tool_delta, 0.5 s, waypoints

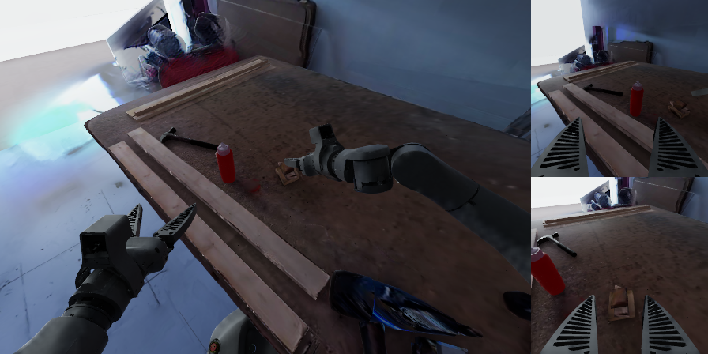R 111 494 540, -27 61 74, 94 0 34, 78. L -233 422 286, 0 36 93, 100 -1 1, 119. Base. Camera 660, 0 74 68, 100 0 0

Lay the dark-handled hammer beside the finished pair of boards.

R475498470500505500501 L500500500 B500500499
